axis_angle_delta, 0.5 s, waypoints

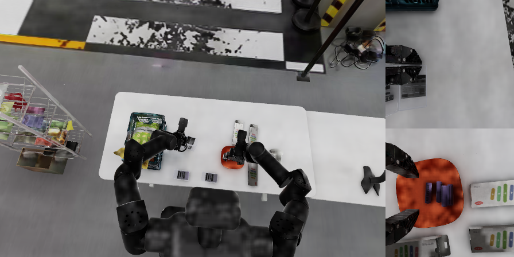R 412 -166 48, 0 0 -100, -20 -98 0, 63. L 546 142 21, 41 -10 -91, -23 -97 0, 2. Camera 36 59 1457, 37 2 -93, 8 -100 1

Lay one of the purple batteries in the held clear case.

right position: 0.0 0.0 0.0; rotation: 0.00 0.41 0.91 0.1; gripper: 6.2
left position: -5.8 -4.7 4.0; rotation: 0.87 -0.23 -0.43 7.0; gripper: 0.0
